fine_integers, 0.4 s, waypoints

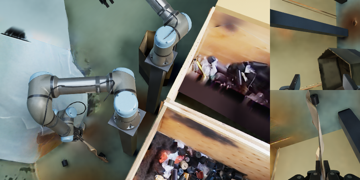R -301 -408 480, 61 -9 -78, 28 95 12, 7. L -543 503 892, 77 -23 -59, -61 0 -79, 72. Camera 238 -588 2197, -20 38 -90, 89 46 0
-30145,-40824,47984,4074,24387,229,747,-54282,50347,89194,-16329,18276,-10564,7177

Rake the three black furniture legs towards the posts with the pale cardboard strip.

-30028,-38229,48109,4166,24486,446,0,-54282,50354,89202,-16320,18291,-10563,7241
